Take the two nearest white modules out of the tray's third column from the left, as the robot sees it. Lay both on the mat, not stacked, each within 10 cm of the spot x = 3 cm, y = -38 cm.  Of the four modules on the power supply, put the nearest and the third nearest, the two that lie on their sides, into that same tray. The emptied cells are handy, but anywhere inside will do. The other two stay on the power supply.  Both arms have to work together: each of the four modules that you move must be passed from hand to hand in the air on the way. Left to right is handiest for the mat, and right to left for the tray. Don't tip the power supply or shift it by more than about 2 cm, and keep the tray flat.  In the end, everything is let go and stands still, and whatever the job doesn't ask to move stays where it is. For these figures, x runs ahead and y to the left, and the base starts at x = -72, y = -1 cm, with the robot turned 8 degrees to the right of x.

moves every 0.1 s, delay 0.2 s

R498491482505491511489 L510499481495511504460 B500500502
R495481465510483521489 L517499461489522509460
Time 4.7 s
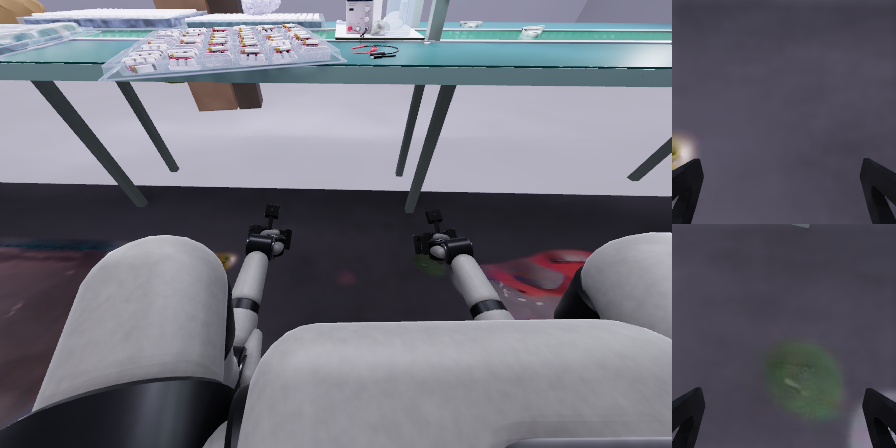C547 R587659381511569571598480503089e578603263 L445654384487565575598520499089e455602265

R503481450511481522494 L517504448485527512460
R499488447509480522500 L512507446485527513477
R493485449510479524500 L513504449486527513493
R494481452511479524500 L513501451487527513500
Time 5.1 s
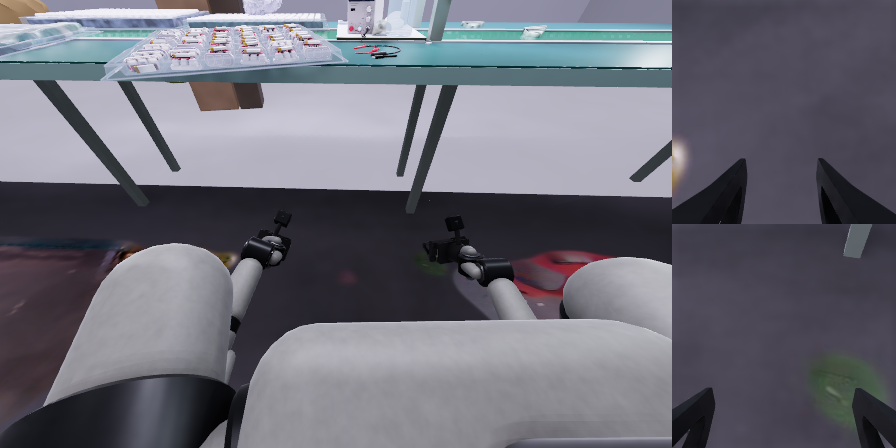C547 R586651368475556579597508525078e586603246 L455652370502574567590527467036e443598256

R495480453511479523500 L513501451487527513500
R495481453510479524500 L512500452486527513500
R496482452510480524500 L511497454487526513500
R497479453511480524500 L510494458489526513500
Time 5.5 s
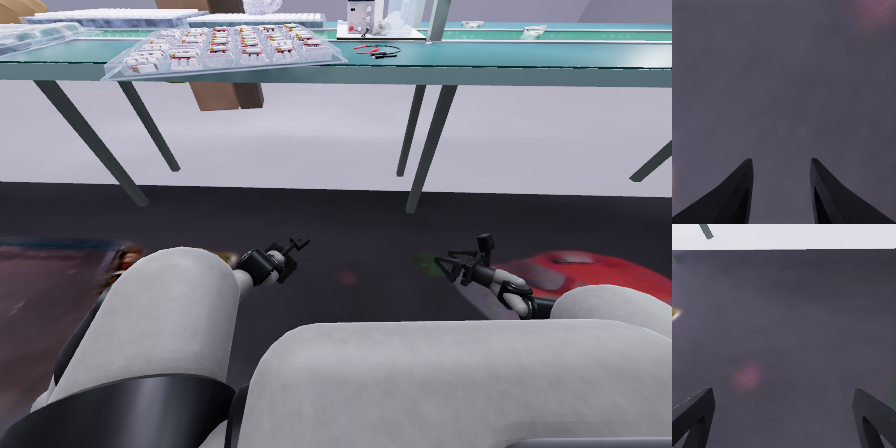C547 R583642348436527572576533556078e590601231 L466654348514587548565529430032e427586252

R499488473507489513500 L512495457488527512500
R501497494502498503500 L511495457488526512500
R499496502 L511493461489526513500
R500496502 L513493461489526512500e499470522
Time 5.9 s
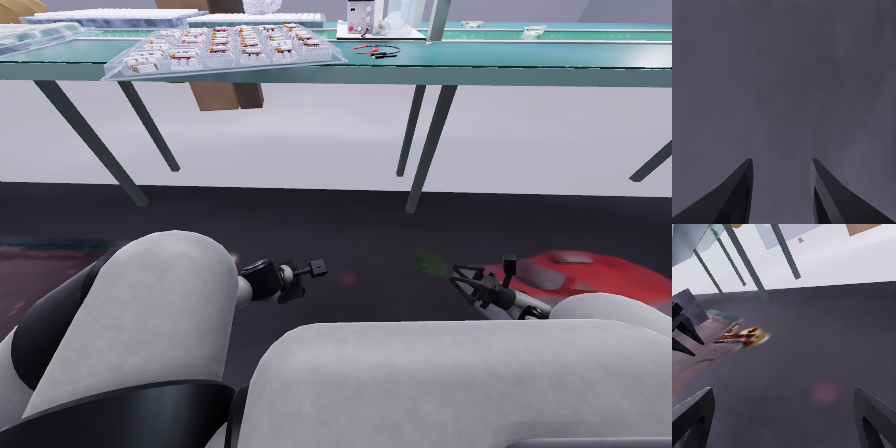C547 R583637333419501558552544573078e591600227 L475654327515596525528520406032e419571256

R500496502 L513493462489526512500e503473523
R500496502 L511493467490526512500
R500497502 L508494487496515507500
R500498501 L501496503500504502500
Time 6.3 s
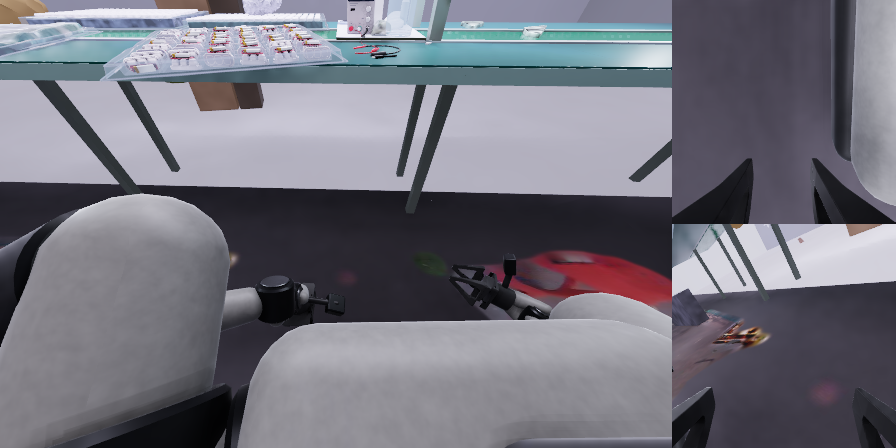C547 R582637333418500558552544573078e591600227 L483653306505600502487502401032e418561263

L494499507
L494499505
L495500503
L495500502
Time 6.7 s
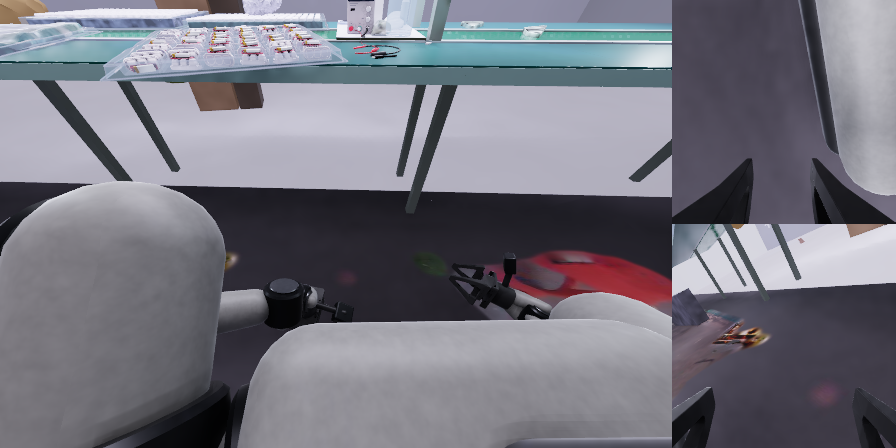C547 R582636334418500558552543573078e591600227 L485651304502600499478500402032e420560266

L496500502
L497500502
L498500501
hold
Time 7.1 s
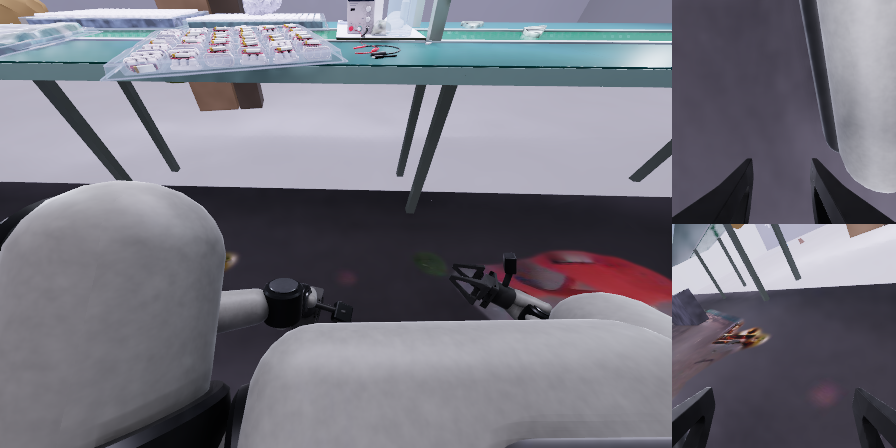C547 R583636334418500558552543574078e591600227 L485651304502600499478500402032e420560266

hold
R500492500e501492500 L499493499e500492500
R500485500e501485500 L499486499e500485500
R500479500e500480500 L499479500e500479500
R500478500e500478500 L500477501e500477500
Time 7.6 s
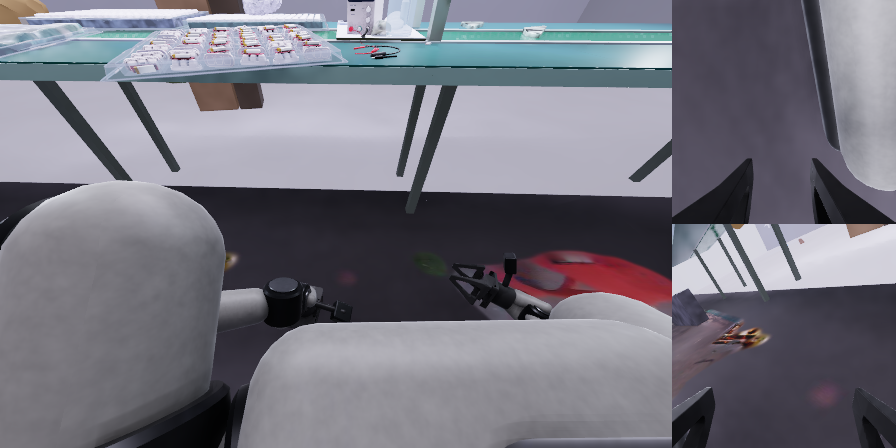C547 R582635334418500558552543574078e591598227 L484650304501600499478500402032e420558266

R500477500e500477501 L501477500e500477500
R500477500e500477500 L501477499e500477500
R500478500e500477500 L501477499e500477500
R500478500e500477500 L501477500e500478500
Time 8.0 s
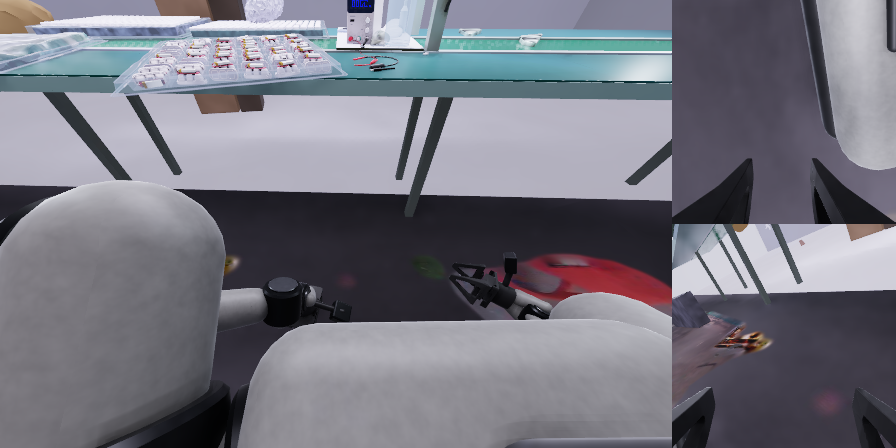C546 R580634337418500557552543574078e590598230 L482650307501600499479500402032e418558268

R500478500e500477500 L501477500e500477500
R500478500e500477500 L501477499e500477500
R500478500e500477500 L502477499e500477500
R500478500e500476500 L502477499e500477500
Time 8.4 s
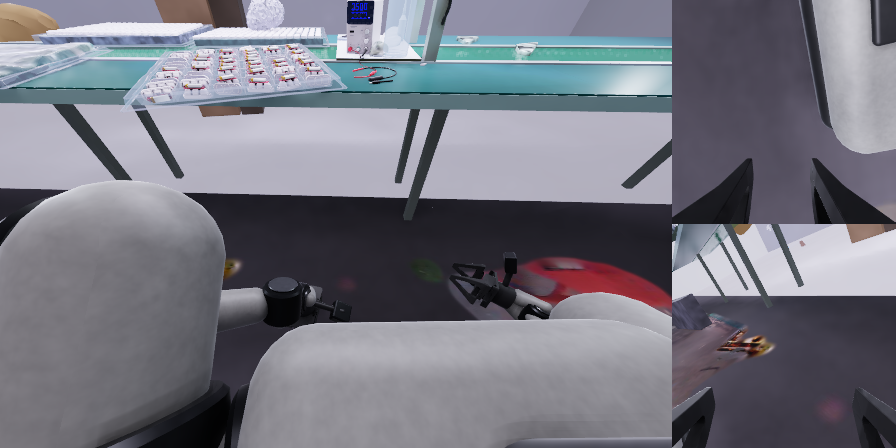C546 R582635332419500558553543573078e590599225 L483651303501600499478500403032e418559265

R500478500e500476500 L501476500e500477500
R500477500e500477500 L501477500e500477499
R500477500e500477500 L502477499e500478500
R499477500e500477500 L502477499e500477500
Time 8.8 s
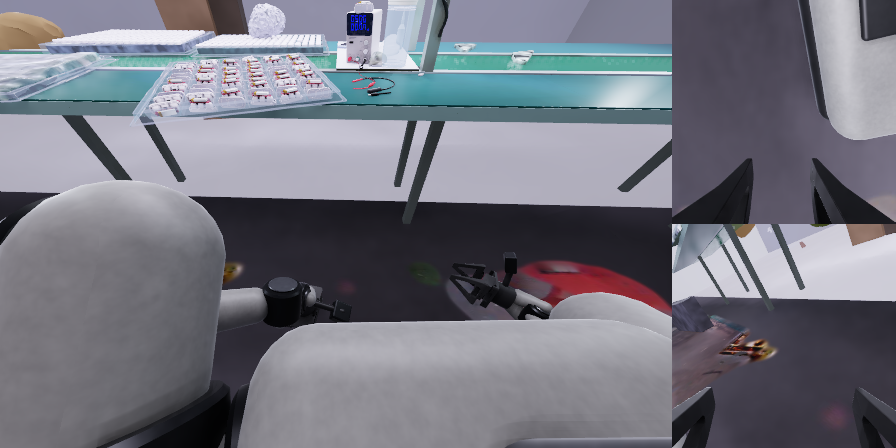C546 R582636335418500557552543574078e591600228 L484652306501600499479500402032e419560267

R500478500e500477500 L502477499e500477500
R500478500e500477500 L502477499e500478499
R500478500e500477500 L501477499e500477499
R500478500e500477500 L502477499e500477500
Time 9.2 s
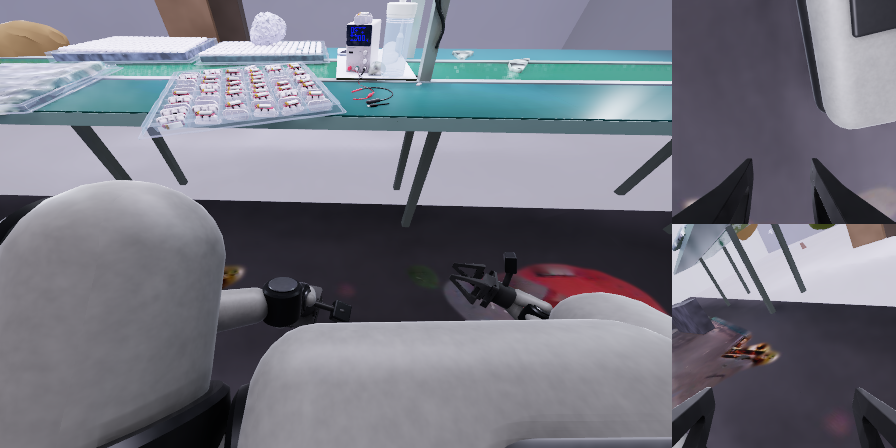C546 R581635337418500557552543574078e591599230 L483651307501600499479499402032e419558268

R500478500e500477500 L501477500e500477500
R500478500e500477500 L502477500e500477500
R500478500e500476500 L502477499e500477500
R500477500e500476500 L502476500e500477500
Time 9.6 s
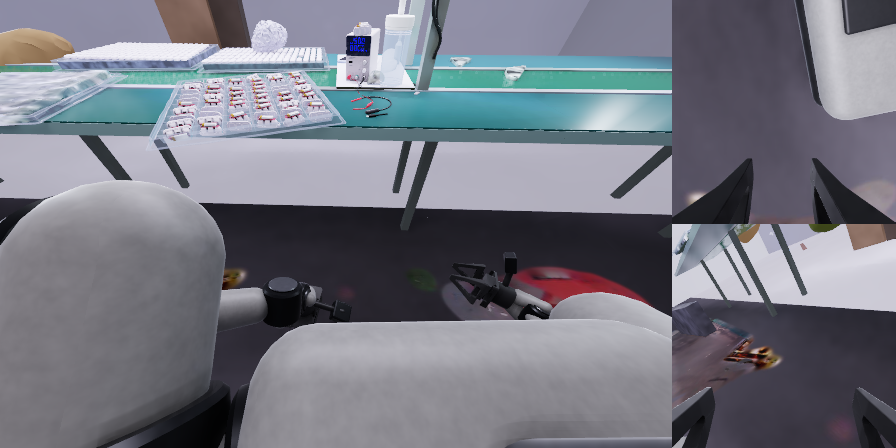C546 R582634335418500557551543574078e592598228 L483650305501600499479499402032e420558266

R500477500e500477500 L501476500e500477500
R500477500e500477500 L502477500e500478500
R500477500e500477500 L501477500e500478500
R500477500e500477500 L502477499e500477500
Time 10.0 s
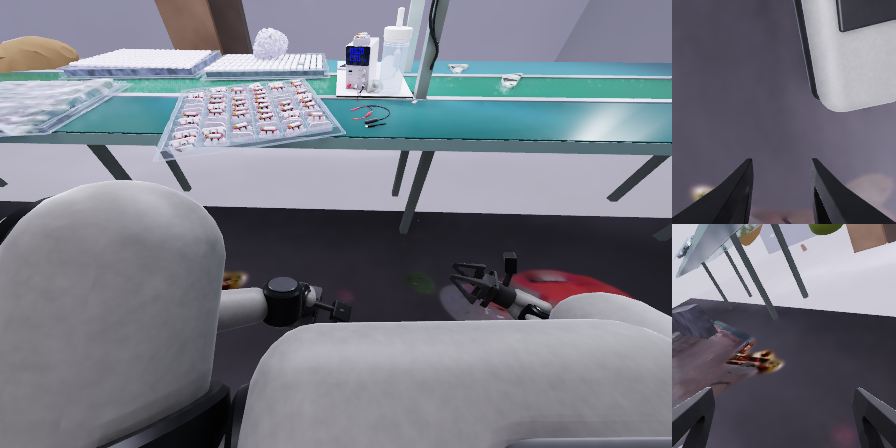C547 R578633336419500558552543574078e586597229 L479649307501600499478499402032e414556269

R500478500e500477500 L502477499e500478500
R500477500e500477500 L502477500e500477499
R500477500e500477500 L502477500e500477500
R500478500e500476500 L502477499e500477500
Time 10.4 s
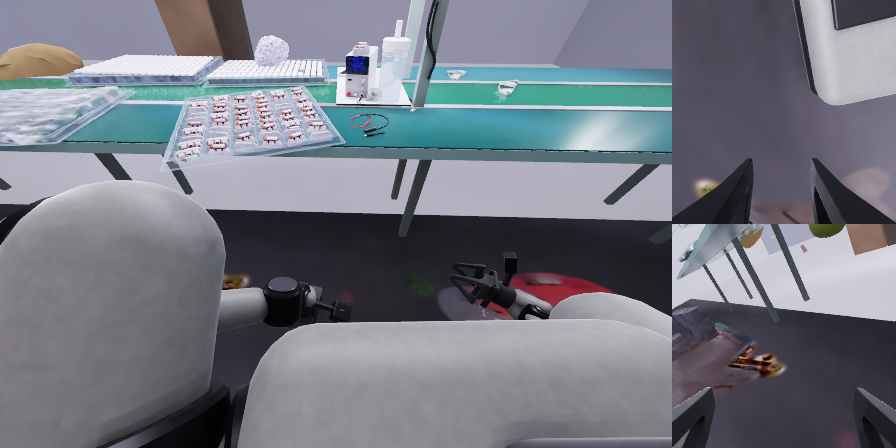C546 R578631338418500557552543574078e588595231 L480646308501600499479499402032e416554269

R500478500e500477500 L501477499e500477499
R500477500e500477500 L501477500e500477499
R500477500e500477500 L502477499e500478500
R500477500e500477500 L502477499e500477500
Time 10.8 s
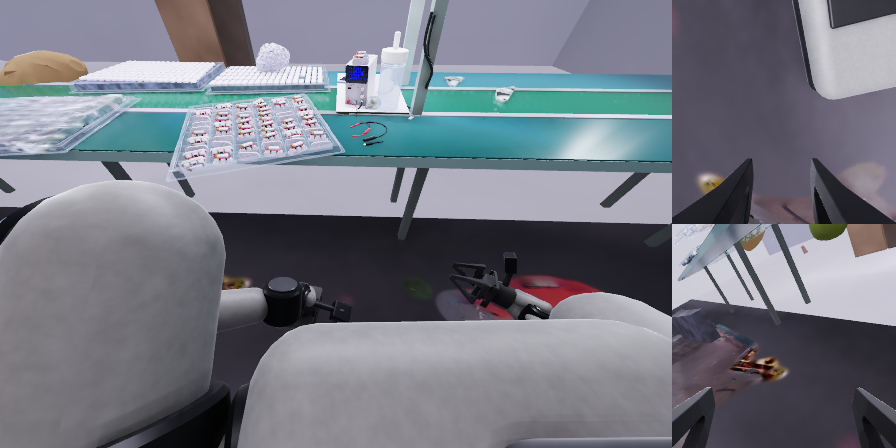C546 R581633336418500558552543574078e590597229 L482649307501600499478499402032e418557268

R500477500e500477500 L502477499e500477500
R500477500e500477500 L501476501e500477500
R500477500e500477500 L501476501e500477500
R500478500e500477500 L502477499e500477500
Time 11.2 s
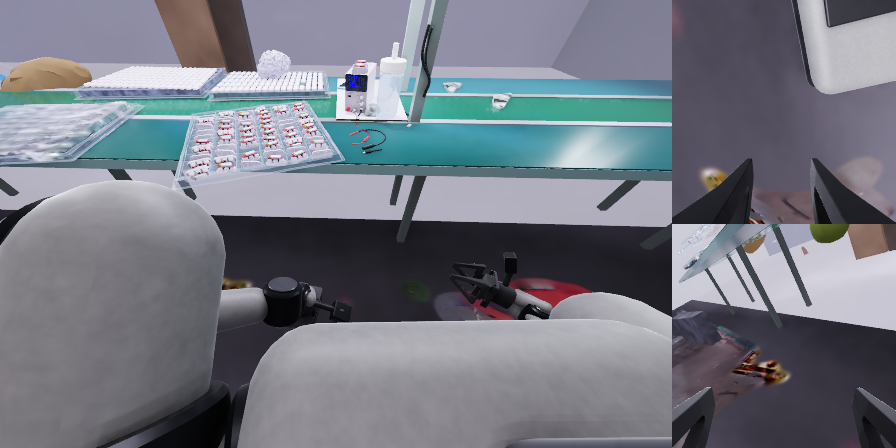C546 R580635338418500558552543574078e589599231 L482651309501600499479499402032e418558270

R500477500e500476500 L502477499e500477500
R501477500e500476500 L501476501e500477500
R500477500e500477500 L501477500e500478500
R500477500e500477500 L502477499e500478499
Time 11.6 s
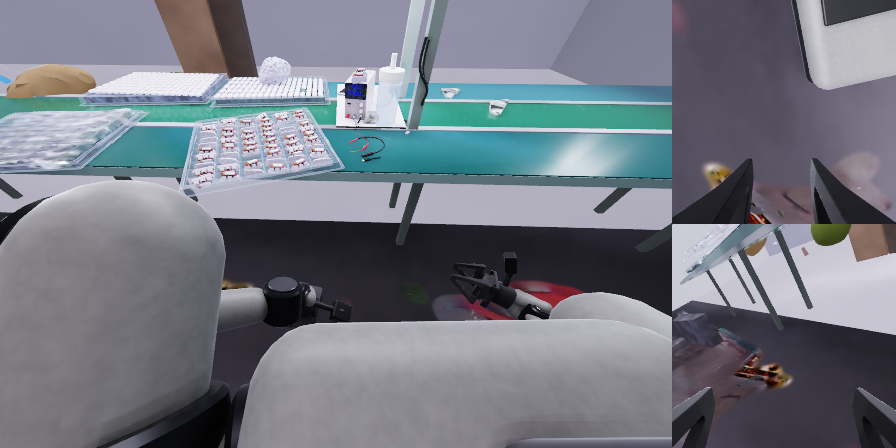C546 R575632336418500557552543574078e585596229 L477648306501600499479499402032e413555268

R500477500e500477500 L502477499e500478500
R500477500e500477500 L501477499e500477500
R500477500e500477500 L501477499e500477500
R500478500e500476500 L501477500e500478500
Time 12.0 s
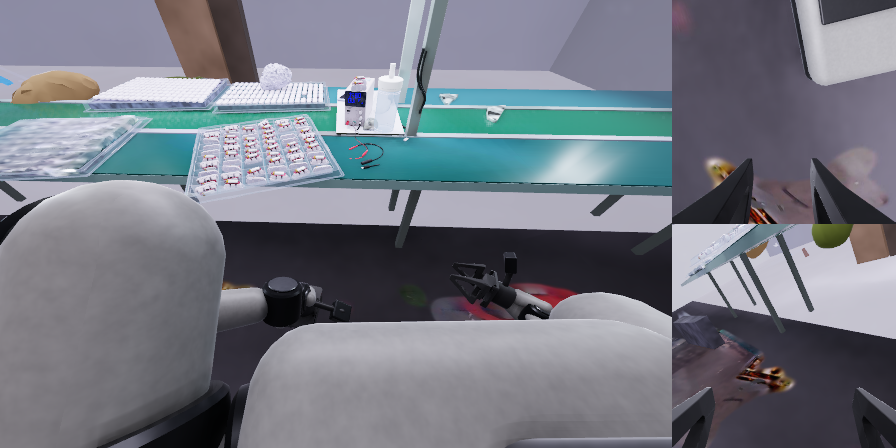C546 R581635338418500557551543574078e591600231 L482651308501600499479499402032e419559268

R500477500e500476500 L501477500e500477500
R500477500e500476500 L502477499e500477500
R500477500e500477500 L502477499e500478500
R500477500e500477500 L502477499e500478499
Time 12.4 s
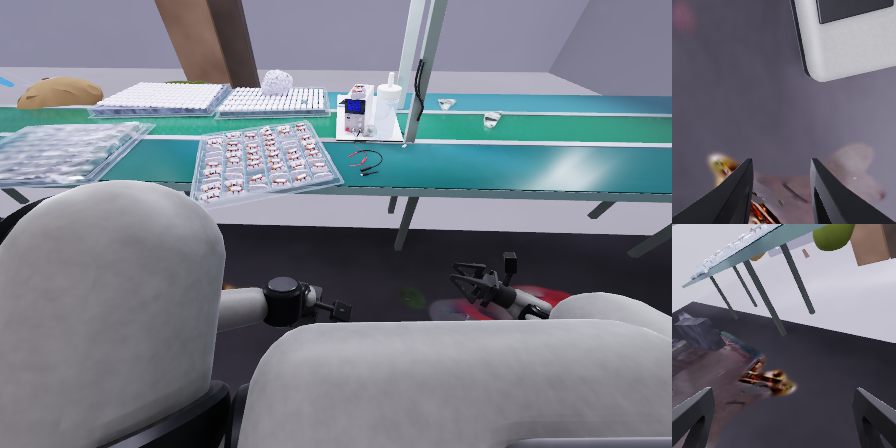C546 R579633337418500558552543574078e588598230 L480649308501600499478499402032e416557269

R500477500e500477500 L502477499e500478500
R500477500e500477500 L501477499e500477500
R501477500e500477500 L501477500e500477500
R500477500e500477500 L501477500e500478500
